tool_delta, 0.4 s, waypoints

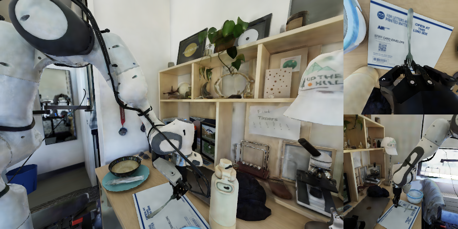R 21 421 489, -8 99 6, -64 -10 77, 21. Camera 482, 0 12 99, 100 1 0

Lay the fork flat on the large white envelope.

R494495530501498499479
